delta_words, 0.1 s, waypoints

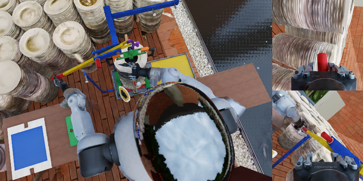R -94 828 330, -94 24 26, -1 -74 67, 48. L -554 996 330, -68 35 65, -40 -91 8, 38. Camera 1474, 0 97 23, 100 0 0

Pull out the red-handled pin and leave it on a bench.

R left 13 up 4 away 3 tipaway 8 ccw 4 tipright 3 close 1 L right 16 down 26 near 5 tipnear 2 cw 1 tipright 3 close 4
